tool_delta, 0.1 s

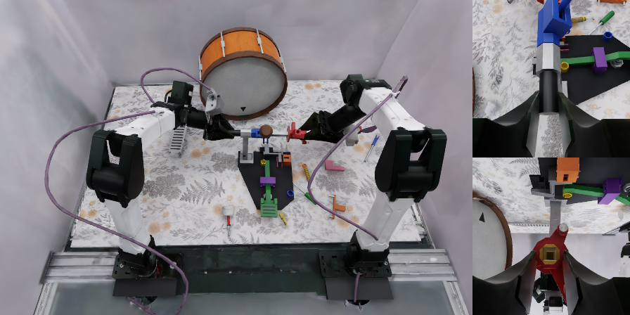R 205 702 501, -53 85 3, -4 1 -100, 28. L -31 698 510, 96 28 -4, -5 3 -100, 20. Camera 853, -2 86 51, 100 2 0

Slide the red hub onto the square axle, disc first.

R495499502499499500472 L500500500500500500480
